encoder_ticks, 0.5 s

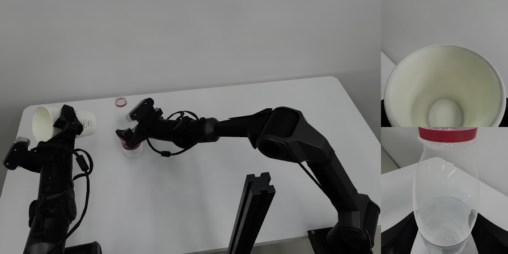R joints 53 134 -93 2 -12 -3, 387 203 126, 56 73 -41, 79 -61 0, 62. L joints 3 36 -13 -6 -17 -45, 257 327 303, 100 9 -3, 8 -62 78, 75. Camera -235 102 834, 64 -9 -77, -13 -99 0
2651,3576,984,2075,1910,2016,62,2079,2452,1896,1981,1854,1531,75

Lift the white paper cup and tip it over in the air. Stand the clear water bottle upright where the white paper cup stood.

2653,3590,982,2078,1891,2016,56,2092,2445,1901,2027,1859,1481,74
